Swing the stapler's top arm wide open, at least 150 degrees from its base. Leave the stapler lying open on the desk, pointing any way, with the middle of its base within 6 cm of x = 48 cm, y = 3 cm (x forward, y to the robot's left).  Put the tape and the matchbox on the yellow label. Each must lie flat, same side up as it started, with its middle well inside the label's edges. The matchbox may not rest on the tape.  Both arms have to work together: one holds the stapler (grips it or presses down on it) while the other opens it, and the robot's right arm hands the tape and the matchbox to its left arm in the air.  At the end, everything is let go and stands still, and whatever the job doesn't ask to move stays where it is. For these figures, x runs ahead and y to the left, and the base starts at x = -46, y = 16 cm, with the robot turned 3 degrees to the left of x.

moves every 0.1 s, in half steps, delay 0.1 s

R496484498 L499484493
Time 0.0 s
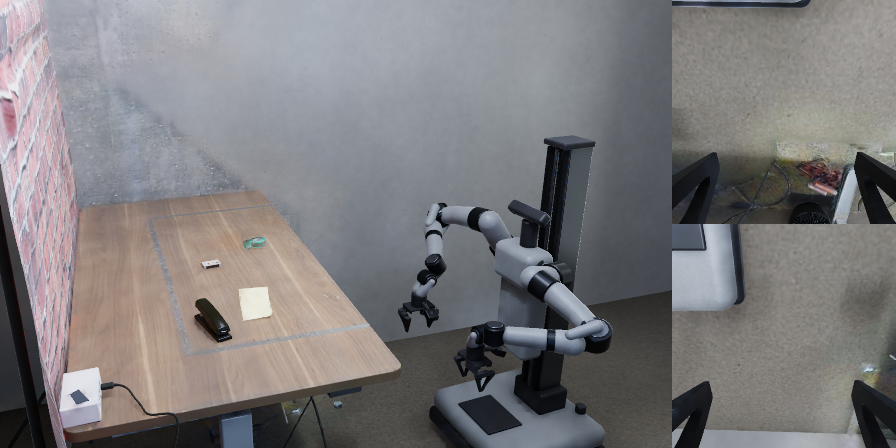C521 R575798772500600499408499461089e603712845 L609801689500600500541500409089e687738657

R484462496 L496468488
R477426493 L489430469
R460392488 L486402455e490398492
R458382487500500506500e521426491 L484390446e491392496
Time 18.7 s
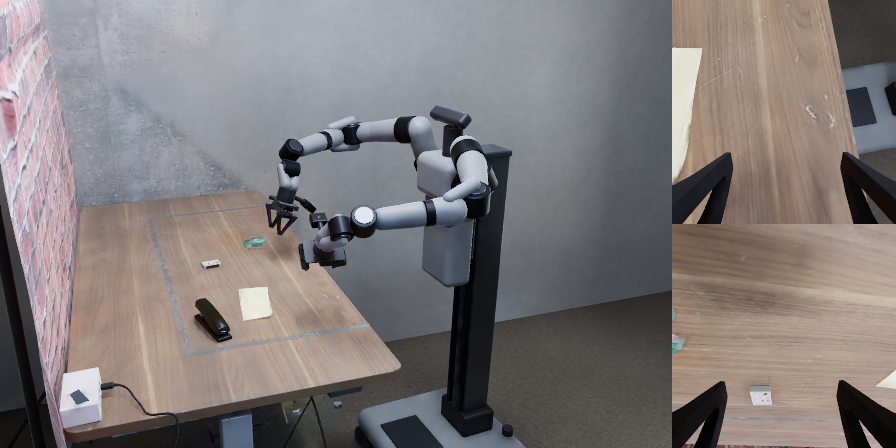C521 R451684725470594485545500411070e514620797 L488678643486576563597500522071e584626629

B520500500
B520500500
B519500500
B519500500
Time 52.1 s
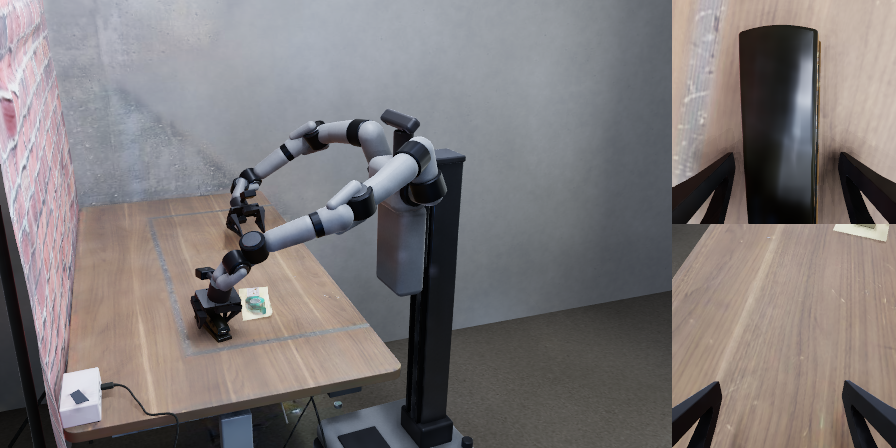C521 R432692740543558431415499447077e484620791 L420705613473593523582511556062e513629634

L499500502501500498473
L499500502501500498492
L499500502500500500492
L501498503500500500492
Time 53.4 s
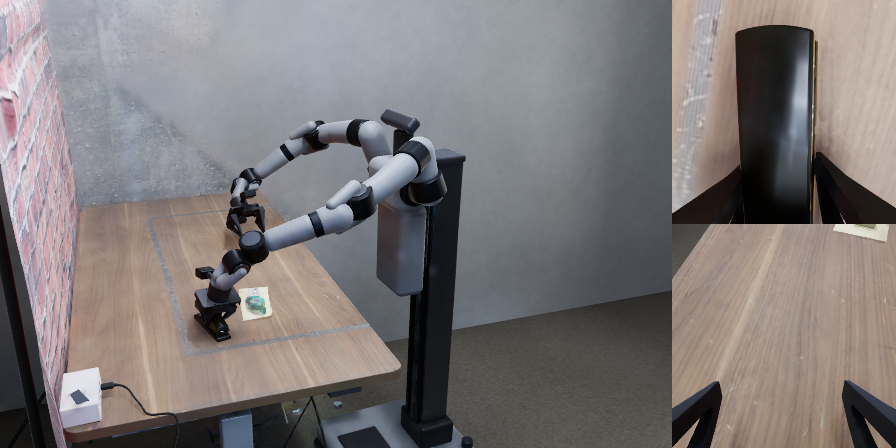C521 R432692740543558431415499447077e484620791 L420705614473594523583510555037e514628633

L502416531
R499500502498502499500 L507422557498502506490
R499500502498504499500 L510444576498504506490
R497502503 L518476596497506501490
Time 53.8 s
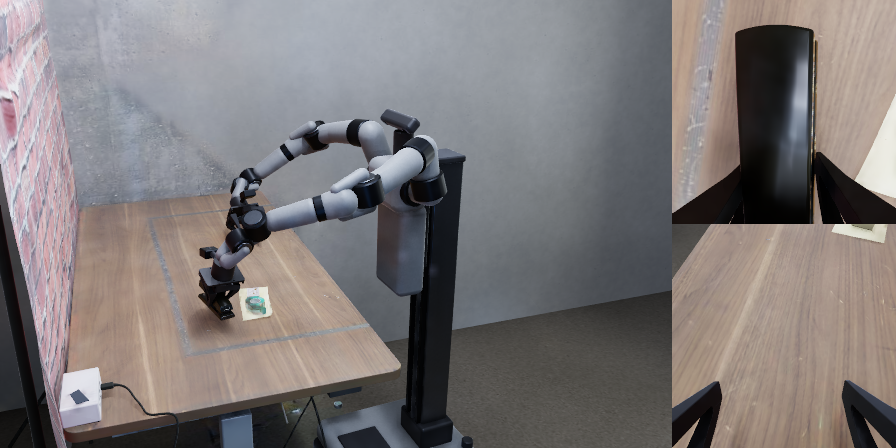C521 R432692740543557430415499447077e484620791 L422695626474593524584509554037e519620631

R498504506499506497500 L520488604497504501490
R498504506499506497500 L517486609498506504490e513486495
R497504507499506497500 L516484608498506504490e506492496
R495504507497508497500 L516488606500504504490
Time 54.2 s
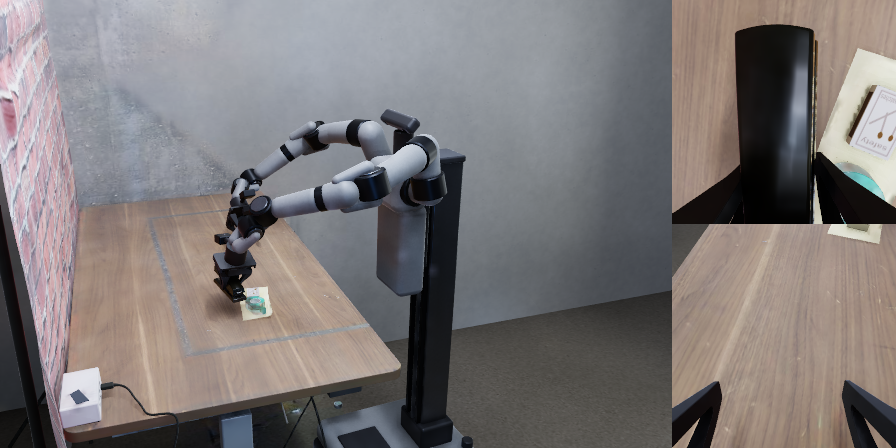C521 R432692740542556429414499449077e484621791 L427694648476594525586509550037e522616630

R494504508497508497500 L517492609500504504490
R495506511499508497500 L517492615498508504490
R494504510499508497500 L515492621499508502490
R494504508499508497500 L514490623499508502490
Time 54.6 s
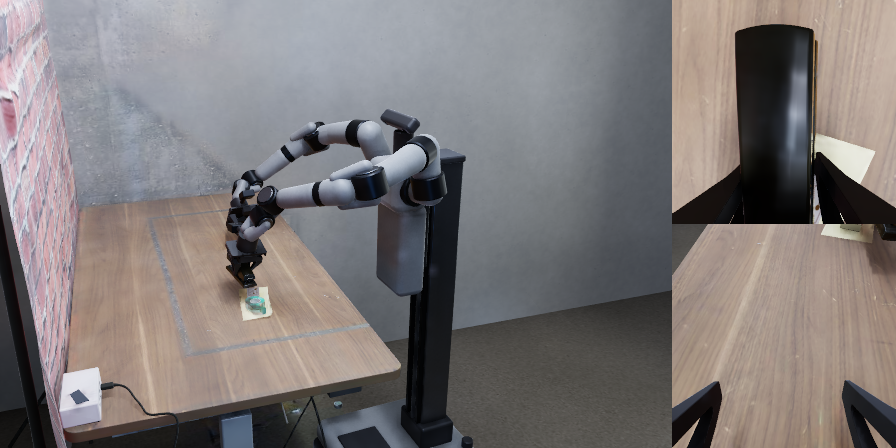C521 R431693741540554426413499452077e484621791 L432694667476594526588509547037e521616631

R494506508499508497500 L516492622498508504490
R494504508499508497500 L516492624498508504490e462524530
R494504508497508497500 L515492625501508503490e458532534
R494504508499508497500 L514498623503508503490
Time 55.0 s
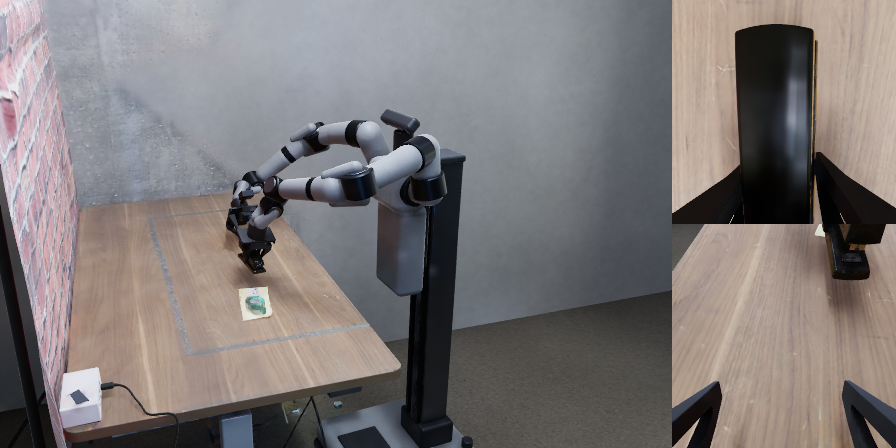C521 R430693741538552424411500455077e485622792 L437694694477594526590510543037e514619638

R496506509499508497500 L517502615502508501490
R496504509499508497500 L510512586
R499506508499506497500 L502522562
R500506506 L497536523
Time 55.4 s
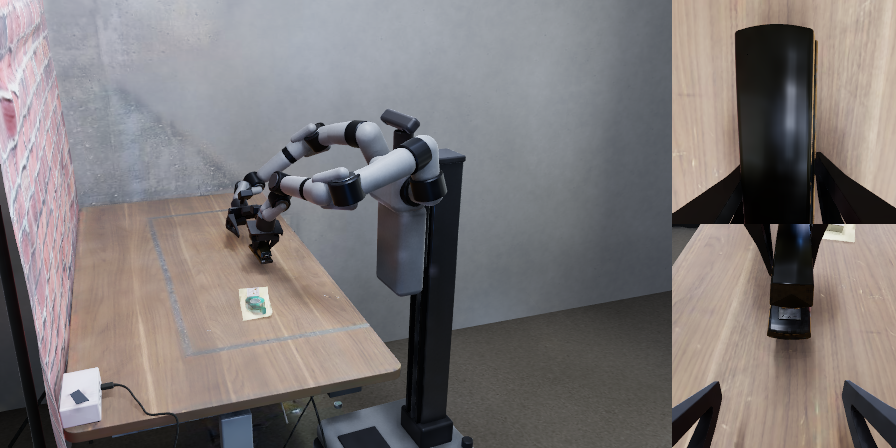C521 R430693742536551421409500459077e485623792 L441697714479594528592510537037e507625645

R498504506 L496542505
R496502505501504498500 L494532500
R496502505 L488516502
L488504504
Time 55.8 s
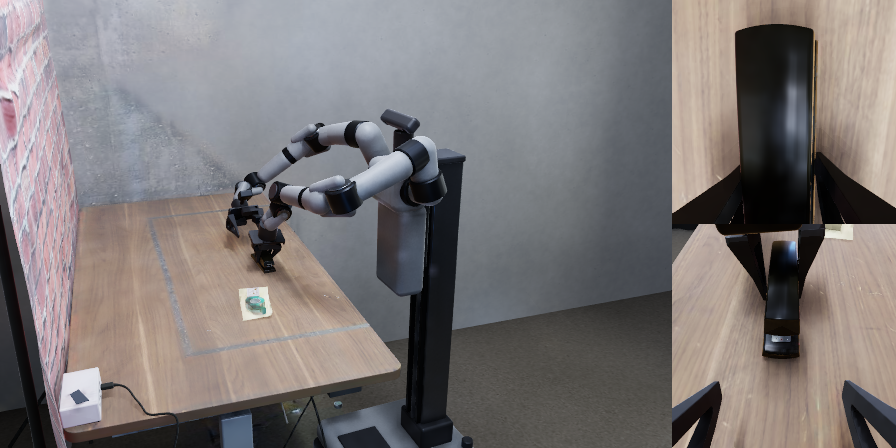C521 R429694743535550421409500460077e485623793 L442705715481594527592508539037e505630647

L488500502
L491498501
L491498501
L491498501
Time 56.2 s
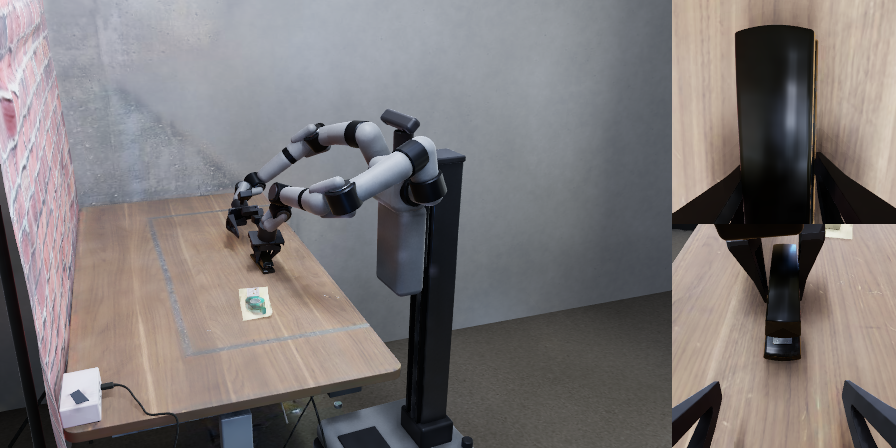C521 R429694743535550421408501460077e485623793 L441705715480594527592508539037e505630647

L491498501
L491498501
L494498500
L494498500
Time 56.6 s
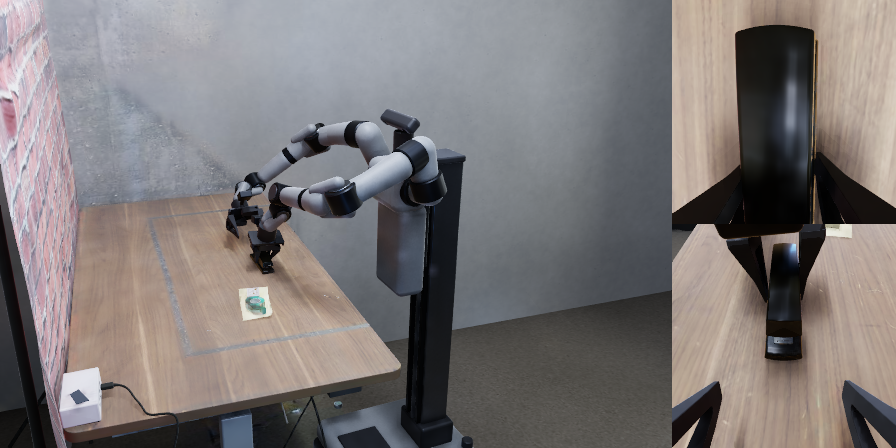C521 R429694743535550421408501460077e485623793 L441706715479594527592509539037e505630647

L496498498
hold
hold
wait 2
R500498500498502499493 L498496499501500503528
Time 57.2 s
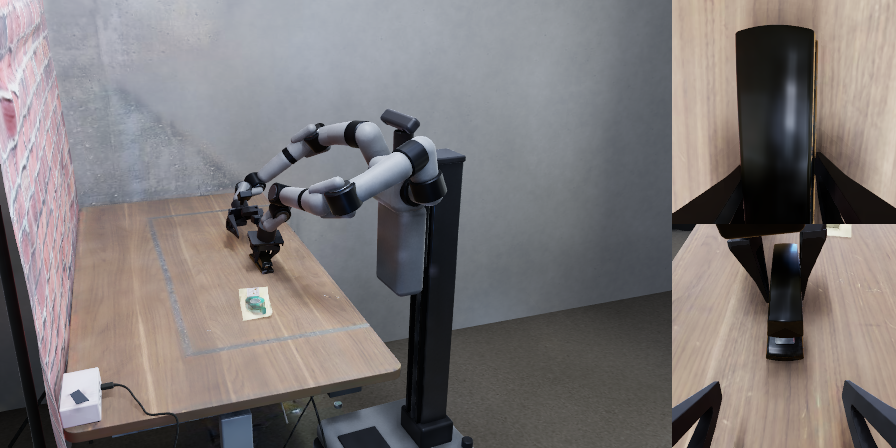C521 R429694743535550421408501460077e485623793 L441706715479594527592509539037e505631647

R500498500498502499493 L500492500501500503528
L500486504508502501521
L498478510514502502500
R502500496 L495478517527502503500
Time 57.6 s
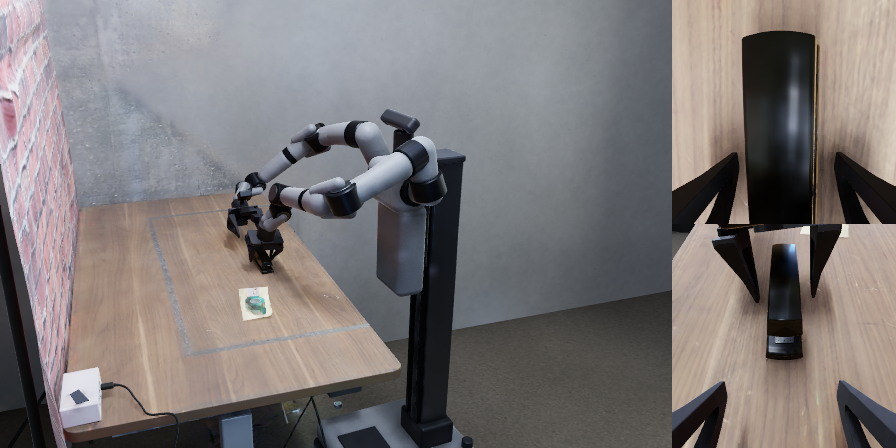C521 R429694744534550420408501462070e485623793 L440704716476592530592511539063e506631645

L497486523535502504500
R505506489 L497494523540502504500
R508512482 L495496522542502504500
R516522468 L495494522538502503500
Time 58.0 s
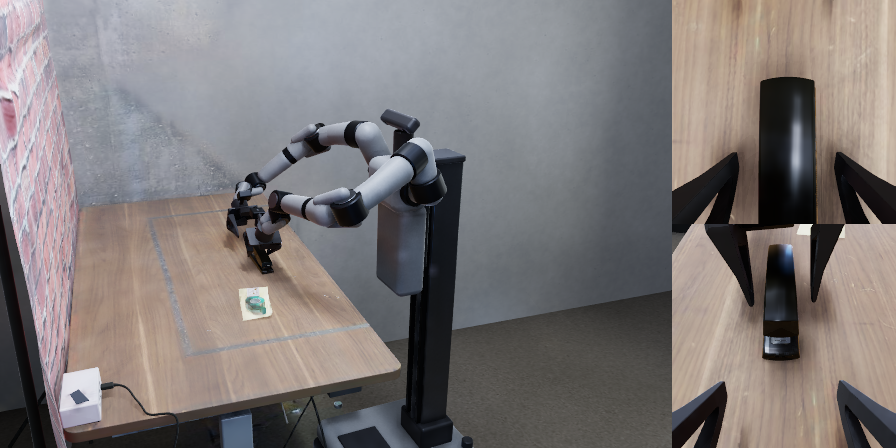C521 R428694743532550419407500463070e485623793 L437701721473581552592506539063e509636640

R522530457 L498496521533502503500
R523534449500498500500 L500494515523502503500
R522532448 L503496508515502500500
R520530456 L502494505509502499500
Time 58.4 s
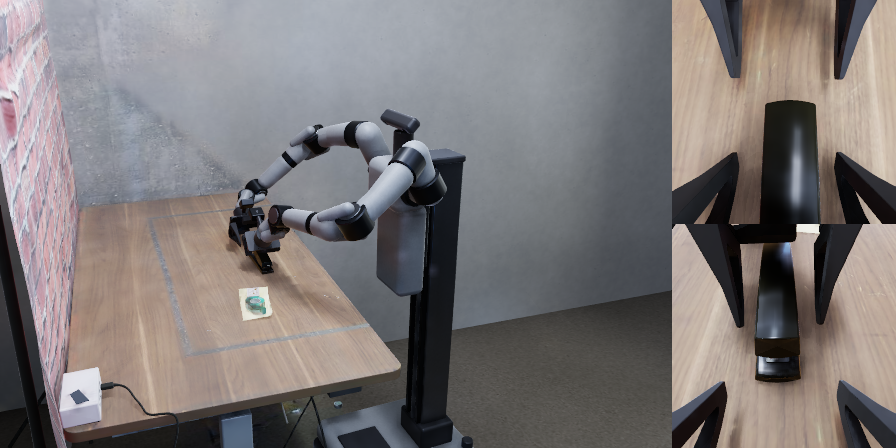C521 R431700735531550419407499464070e484624792 L436701724470569567592501540063e512643636

R521528461499500497500 L501494503
R514520471 L504496502
R515518480 L504496502
R511512489 L502496501
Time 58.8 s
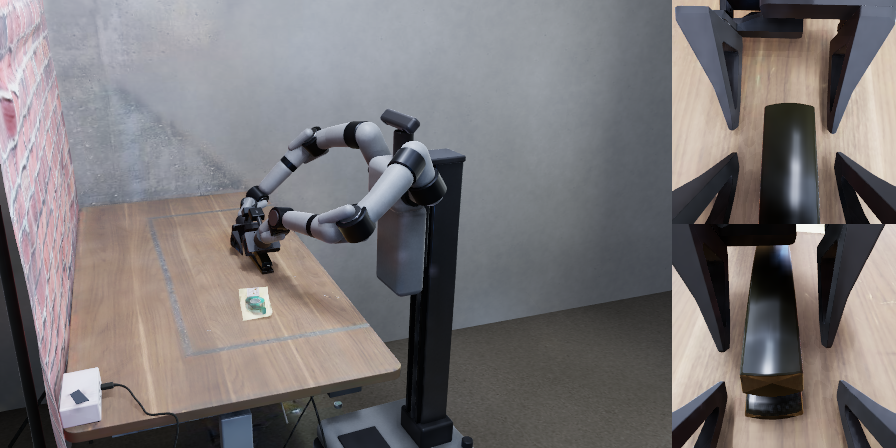C521 R433704729531549418407499464070e483626790 L436701724470567568592500539063e512644635

R509508493 L501496503
R509506495
R508506497
R508504497
R508504497
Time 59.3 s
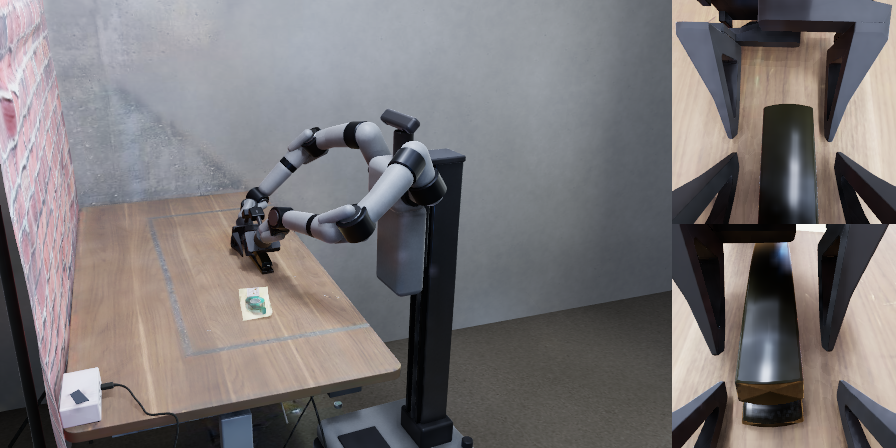C521 R434705728531549418407499464070e482626790 L436700724471567569592500539063e513644635

R505502498
hold
hold
hold
R502500501500498500460 L500498500500500500466
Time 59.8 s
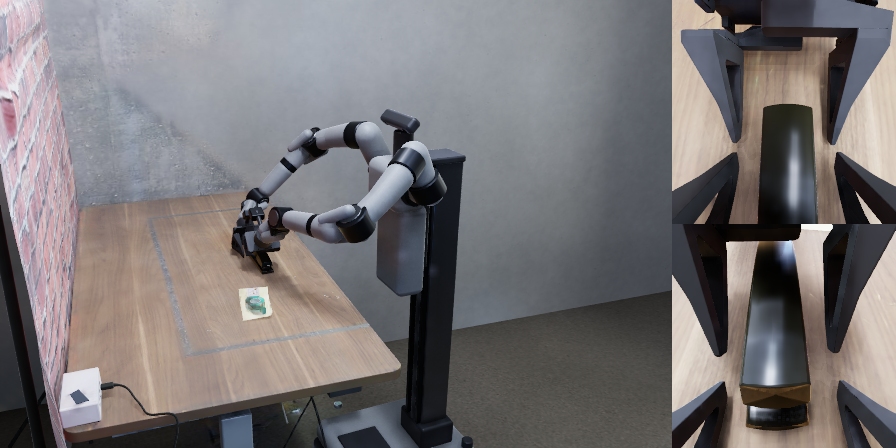C521 R434705728532549419407500464070e482626790 L436700724471567569592500539063e513644635

R500500500500498500460 L500498500500500500466
R500498500500500500469 L500498500500500500477
R498498499499500502489
R497498501501500503489
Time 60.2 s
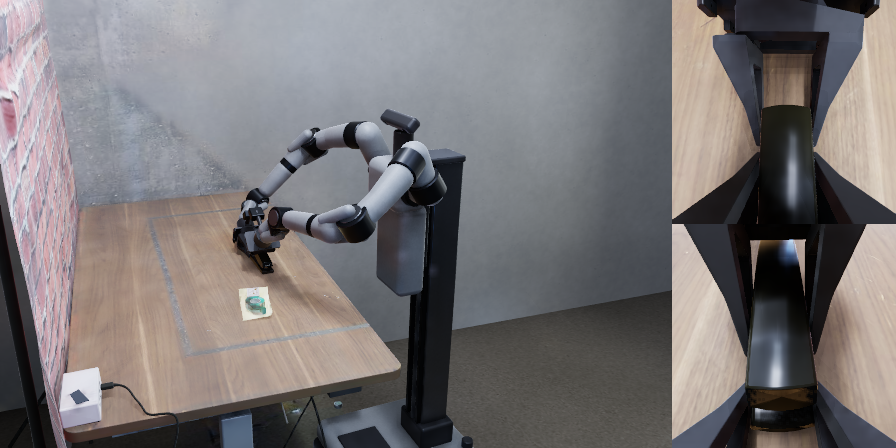C521 R435705727532549419407500463038e482626790 L436700724471567569592500539032e513644635

R497498501502500501489
L500500500500500500507
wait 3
L503480497
L503462493500502500500
L507436483504504502500
L511424474507502503500
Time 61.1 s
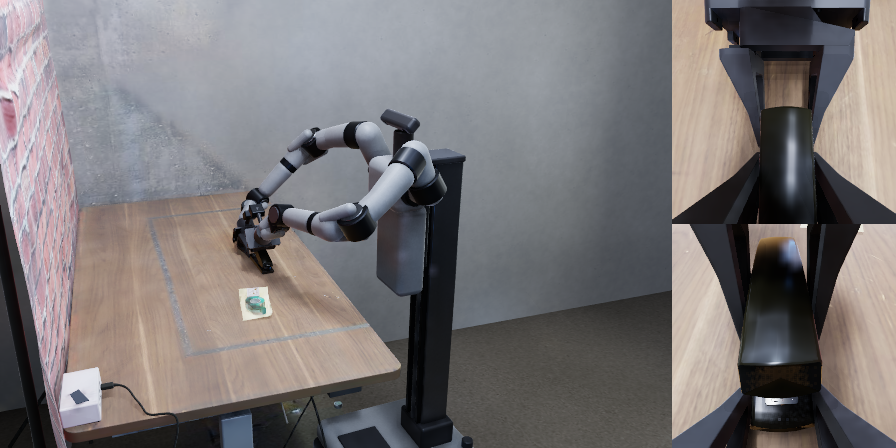C521 R435705727532549419407500463038e482626790 L437696724471566570592500538032e514642633

L517424459511500505500
L521434450511500505500
L523444438514500504500
L527452431514500504500
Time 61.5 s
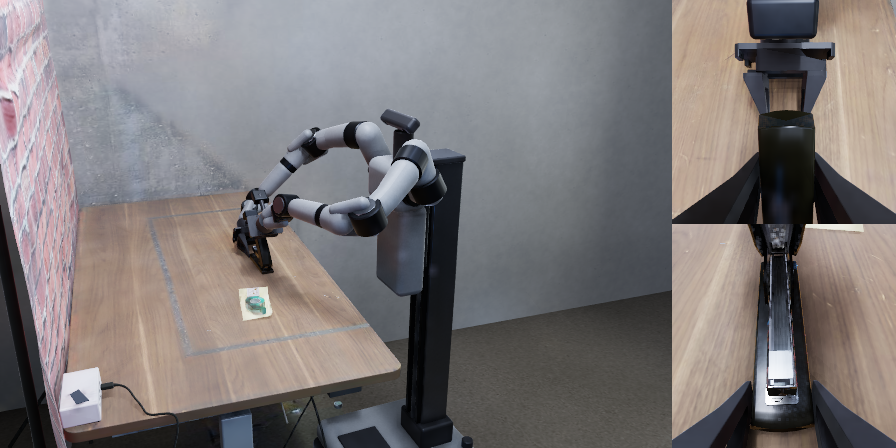C521 R435705727532549419407500463038e482626790 L440682716469559575593500538032e521636626

L528466427513500505500
L527476425513498505500
L521490439510498502500
L514498456e538504481
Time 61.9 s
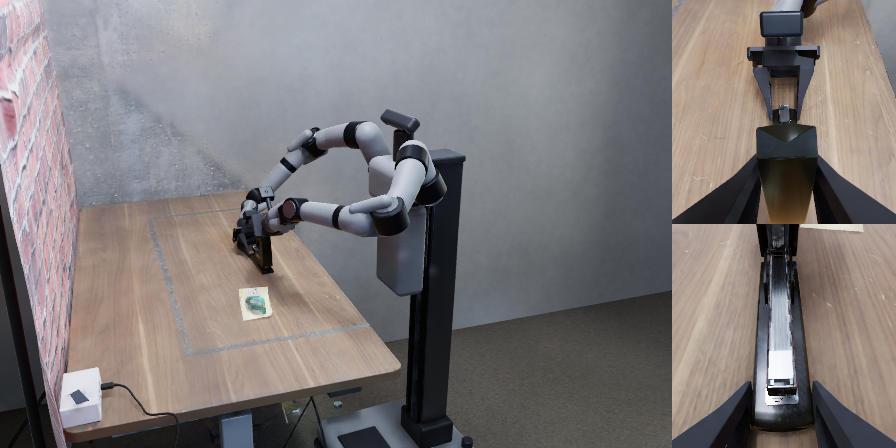C521 R435705727532549419407500463038e482626790 L445675704468550580593501537032e533633618

L506502474e520508489
L502500484
L500500489
L499500491
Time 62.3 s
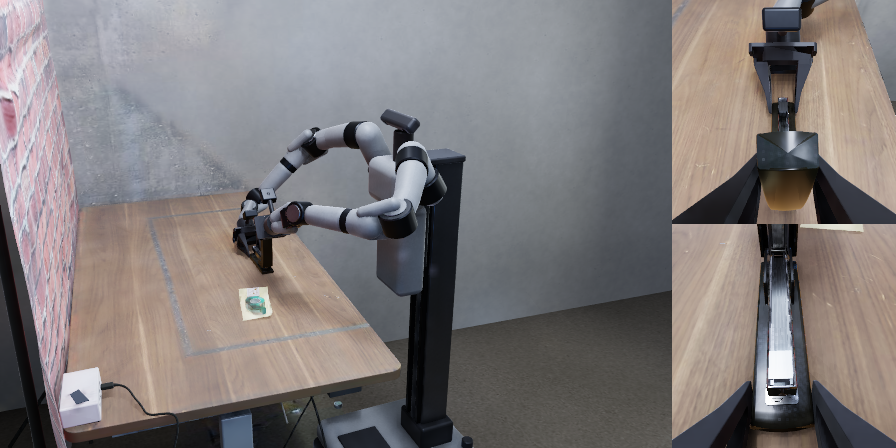C521 R435705727532549419407500463038e482626790 L447674700468548581593499537032e537633616

L499502493
L498500495
L498502495
L498502495
L498500495
L498500495
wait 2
L498500499500500500521
L498498499500500500521
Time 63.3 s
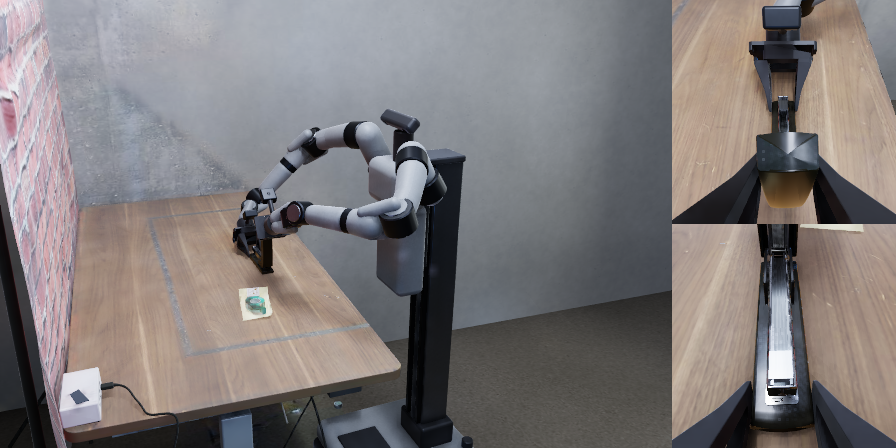C521 R435705727532549419407500463038e482626790 L447674700468549581593500537035e537633616

L495494517489500495515
L491488533476500490500
L483472556467502491500
L481466566466504488500
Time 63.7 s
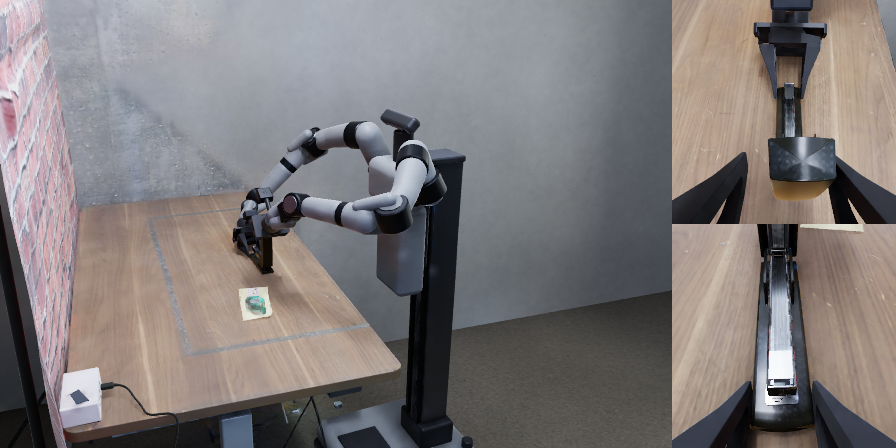C521 R435705727532549419407500463038e482626790 L445675701469560574592499539051e533630619

L481470566464504487500
L483472567464504487500
L502480564462504486500
L519488558462504486500
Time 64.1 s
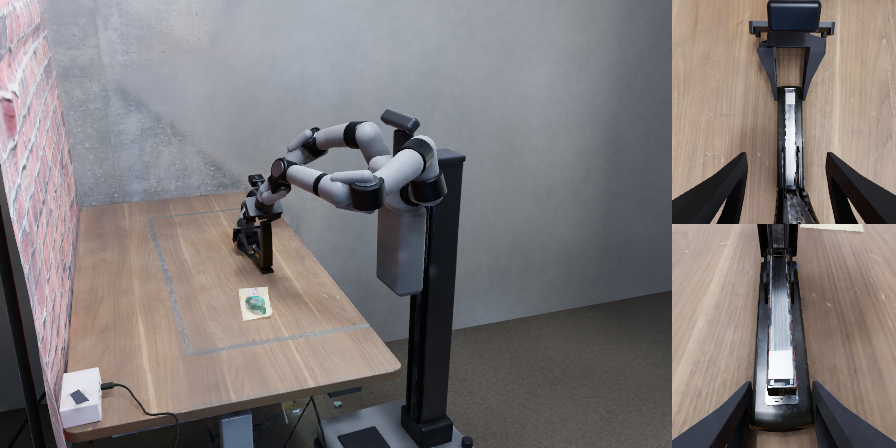C521 R435705727532549419407500463038e482626790 L441670710477580555592500540051e519620631

L535500541466504488500
L542508524470504488500
L538516488482502492500
L530518460493502497500
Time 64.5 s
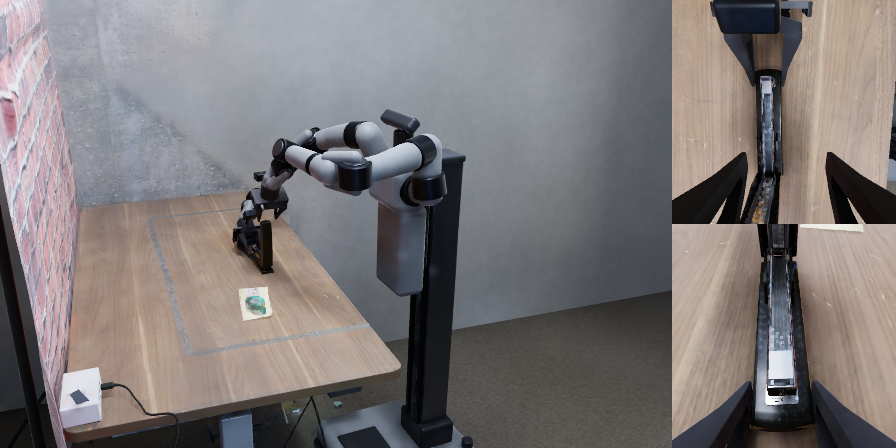C521 R435705727532549419407500463038e482626790 L447670715485592537592500538051e513613640

L529512434
L531502424
L532500422e560492445
L533506421e563496448
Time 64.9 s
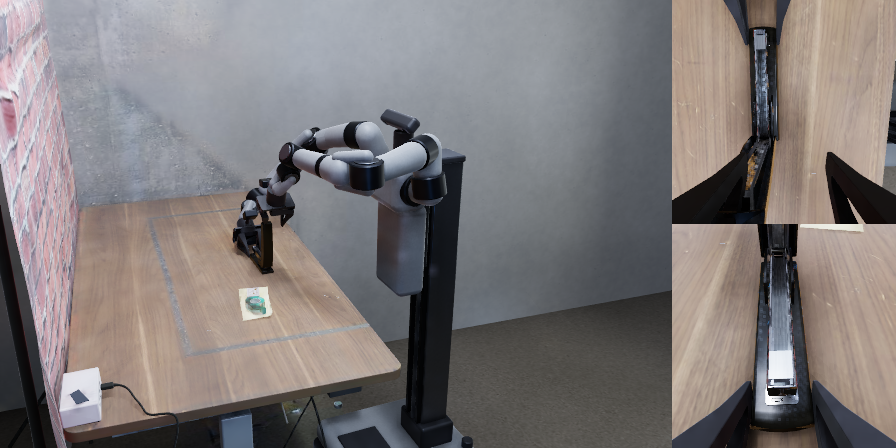C521 R435705727532549419407500463038e482626790 L453672703486593535592500538051e521611633

L533522425
L533534427
L533550436
L531554441
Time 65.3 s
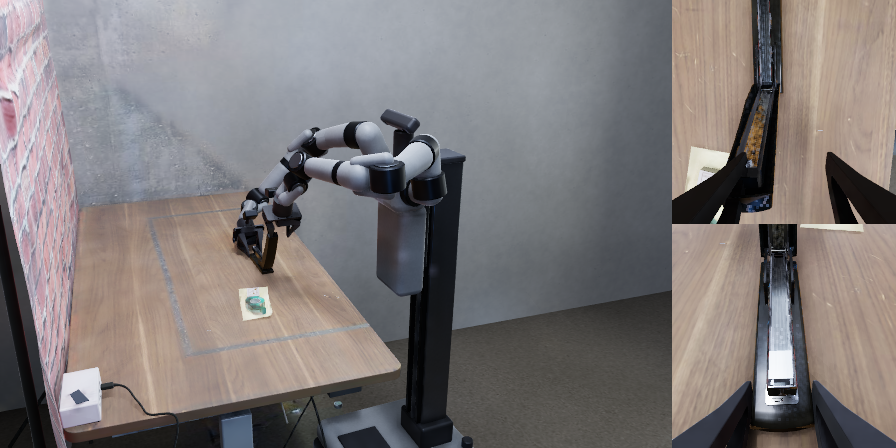C521 R435705727532549419407500463038e482626790 L458676688485593534592501538051e532610625

L528564453
L526572459
L520576472
L518576482
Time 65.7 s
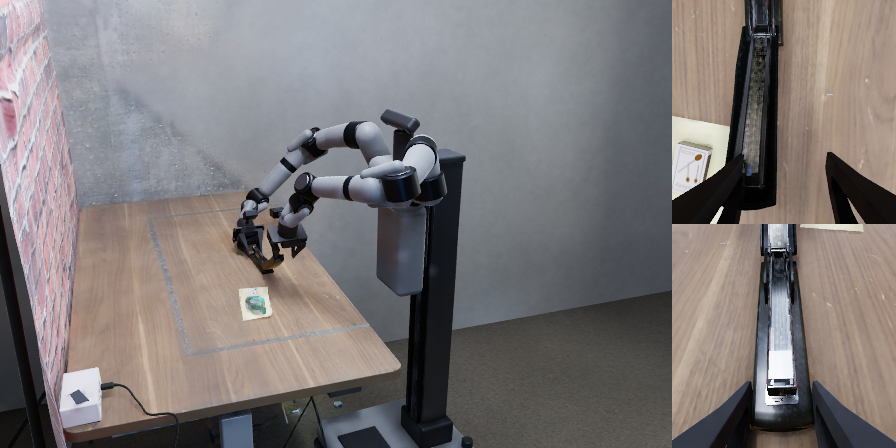C521 R435705727532549419407500463038e482626790 L463689677485593534592501538051e539614620

L509556493
L505540498
L501518503
L502512505
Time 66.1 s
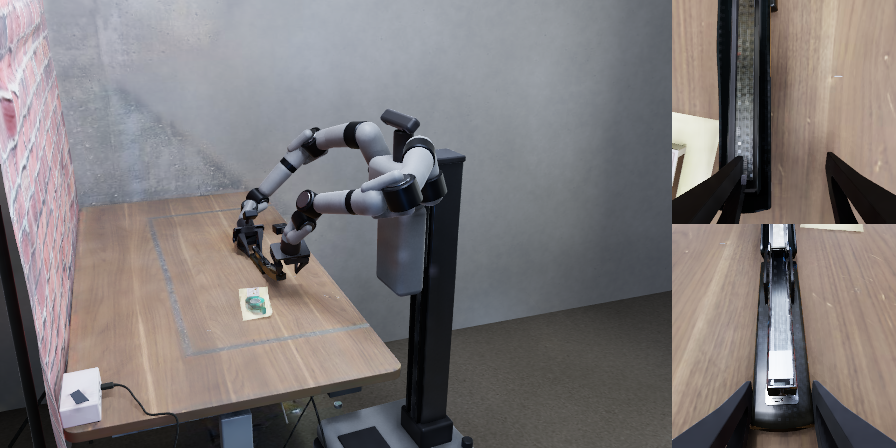C521 R435705727532549419407500463038e482626790 L464698675486593534592500539051e540618618

L501508507
L502506505
L501504507
L501504507
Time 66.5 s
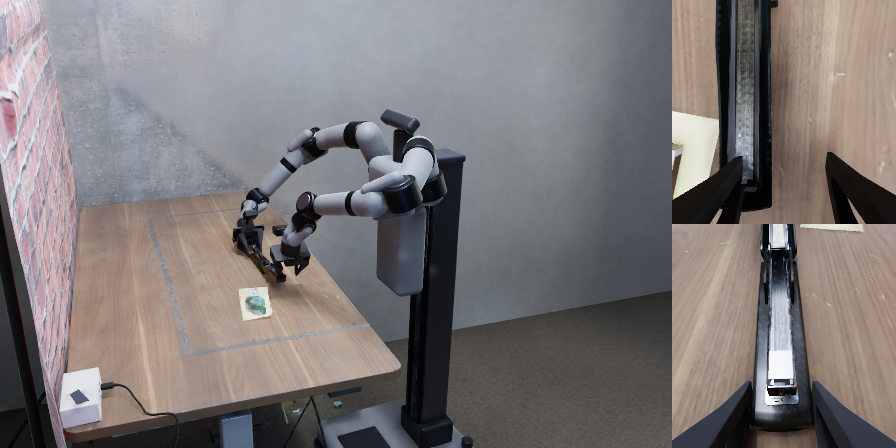C521 R435705727532549419407500463038e482626790 L464699674486593534592500539051e540619618

L501504507
L501504507
L501502507
L500500504
hold
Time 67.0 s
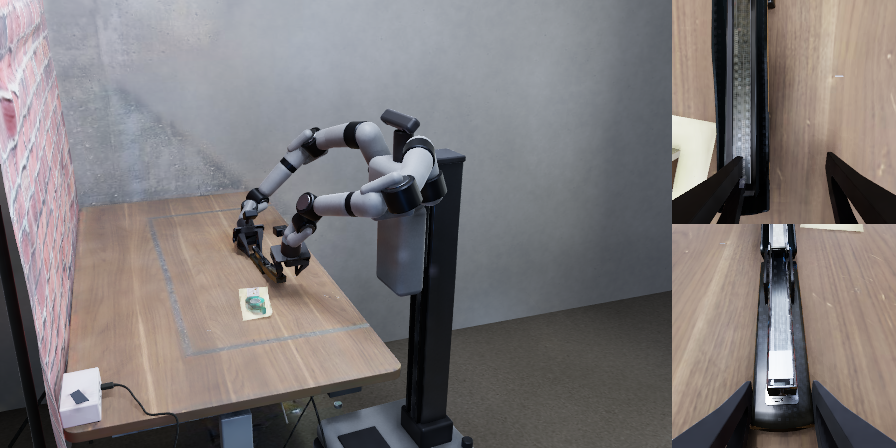C521 R435705727532549419407500463038e482626790 L464700675486593535592500538051e539619618

hold
hold
R500498500500500500533 L500490500
R500498500500500500533 L500480500
R497488512500500500526 L503458499
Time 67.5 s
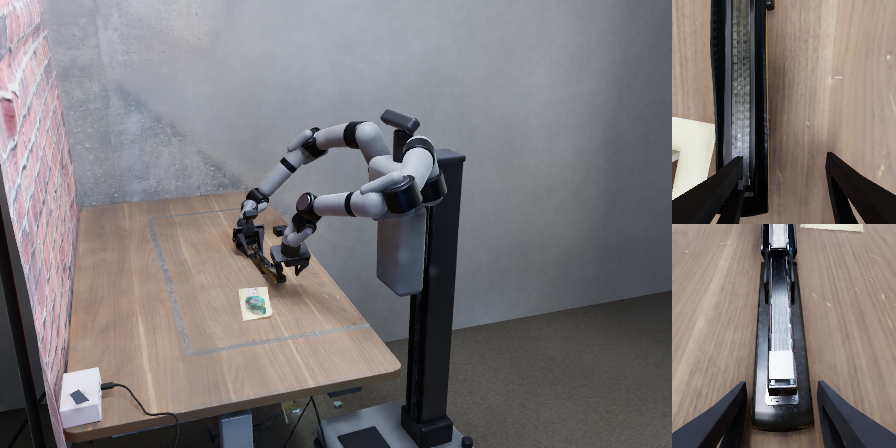C521 R435705727532549419407500463054e482626790 L464700675486593535593500538051e540618618

R493478523500500500507 L502438496
R483448541 L500416494
R475422555 L502408490
R471400549 L503418493
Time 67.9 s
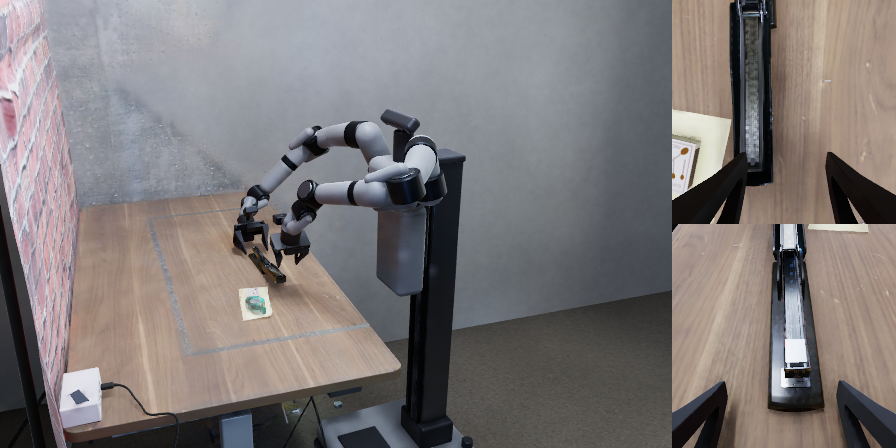C521 R435701733535549420408503462070e484624791 L464688675486592535593500537051e542613619

R476398538 L503432493
R487426521 L506456496
R492452510 L505470498
R499476502 L504484500
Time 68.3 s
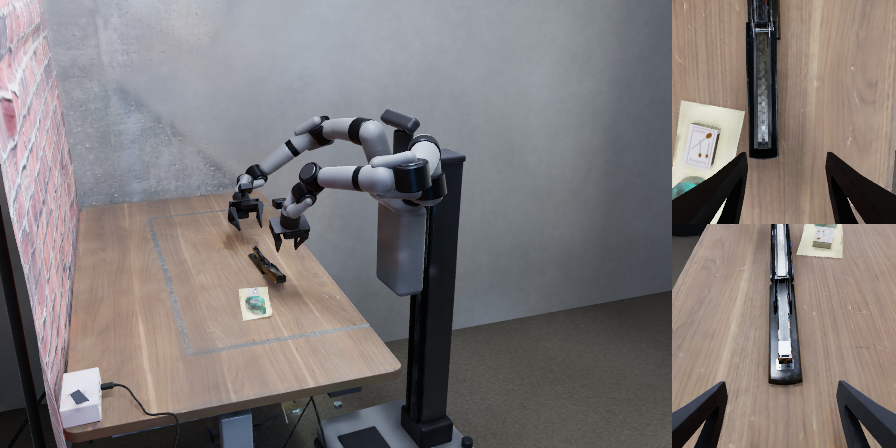C521 R430686740532550420407501463070e489617794 L464678674485592535593501538051e545608620

R501488498 L504490500
R502494496 L504490500
R502496496 L504490500
R501496498 L502492501
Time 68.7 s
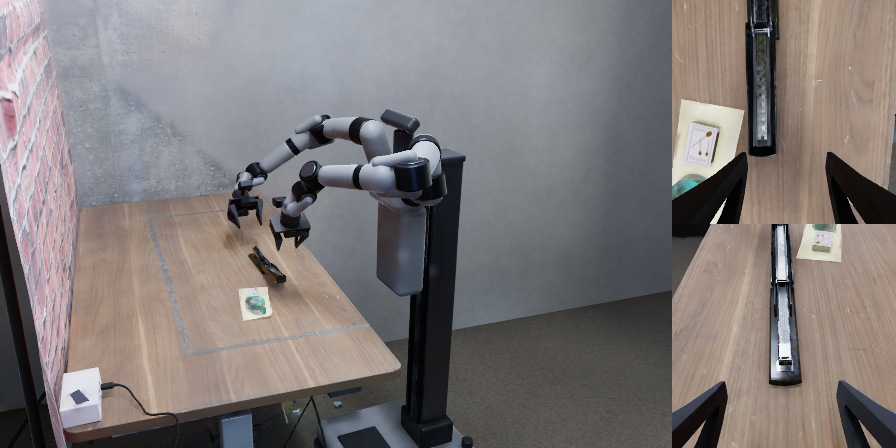C521 R430684740532550420407501463070e489616794 L465677674485593535593500538051e546607620

R501494498
R501494498
R501496498
hold
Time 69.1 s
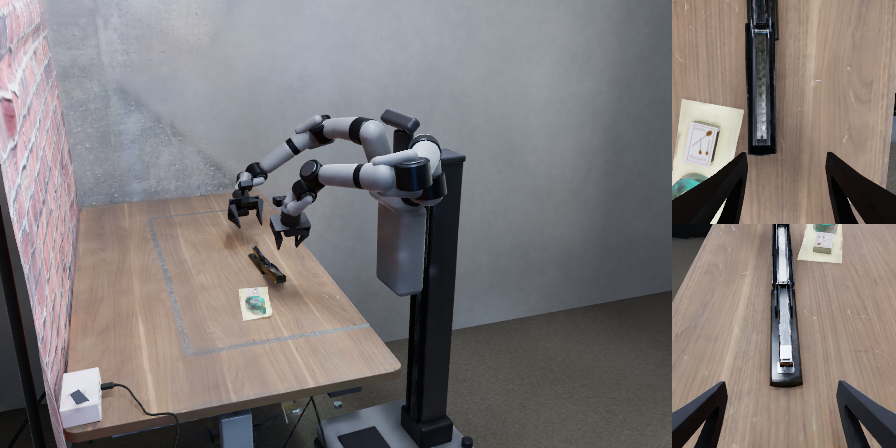C521 R431684740533550420407501463070e489616794 L465677674486593535593500538051e546607620

hold
hold
hold
hold
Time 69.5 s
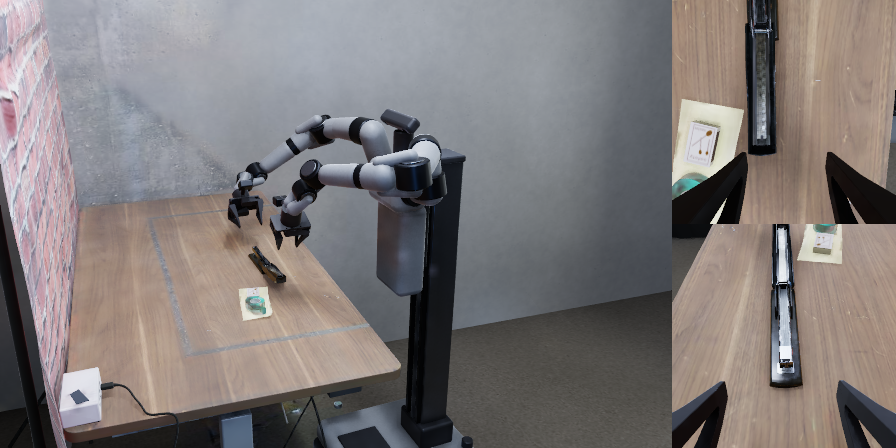C521 R431684740533550420407501463070e489616795 L465677674486593535593500538051e546607620

hold
hold
hold
hold
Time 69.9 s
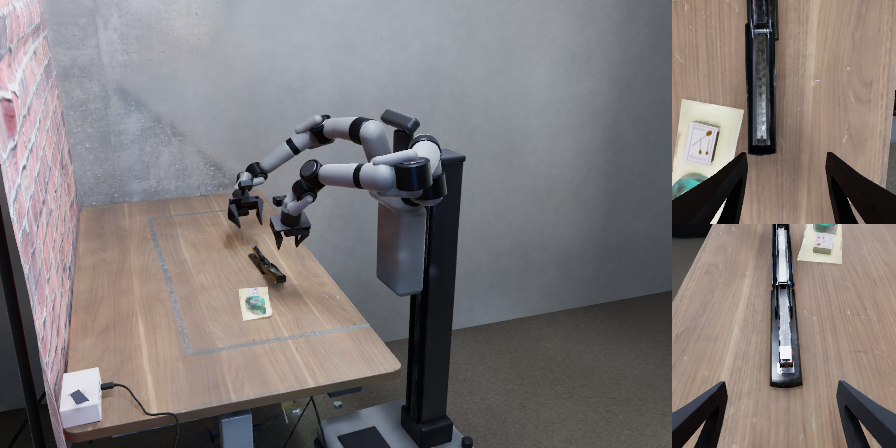C521 R431684740533550420407501463070e489616795 L465676674486593535593500538051e546607620

hold
hold
hold
hold
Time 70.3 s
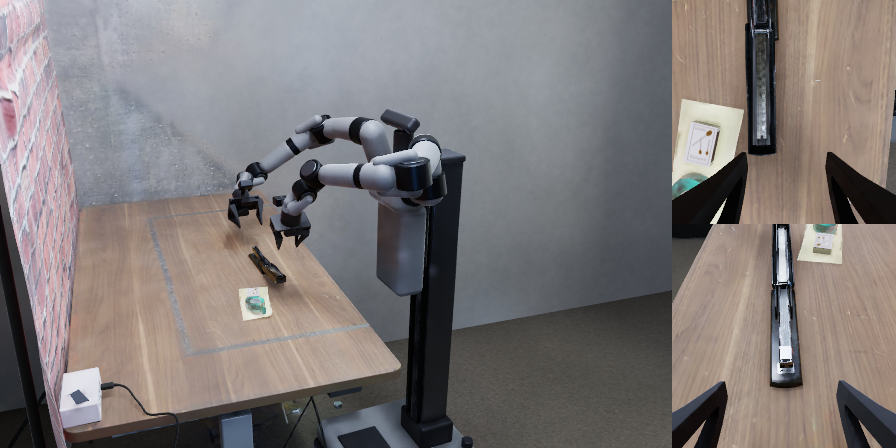C521 R431684740533550420407501463070e489616795 L465676674486593535593500538051e546607620

done
